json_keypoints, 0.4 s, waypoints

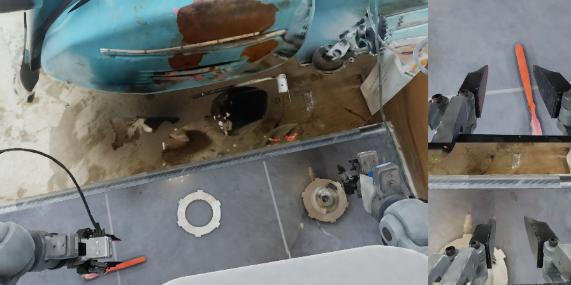R 358 -327 78, 61 5 -79, 11 -99 3, 31. L 241 225 85, 1 -50 -86, -100 5 -4, 46. Camera 100 29 1191, 31 -5 -95, -15 -99 0
{"right": {"points": [284.7, -332.0, 172.7, 355.4, -301.4, 77.3, 361.0, -351.7, 78.7]}, "left": {"points": [239.8, 285.0, 188.3, 207.7, 226.2, 83.4, 273.7, 223.1, 85.8]}}

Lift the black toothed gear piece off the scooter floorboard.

{"right": {"points": [335.5, -335.2, 188.5, 407.3, -301.6, 94.0, 413.2, -358.5, 95.6]}, "left": {"points": [275.9, 244.8, 227.1, 230.7, 200.9, 116.6, 312.7, 183.3, 122.0]}}
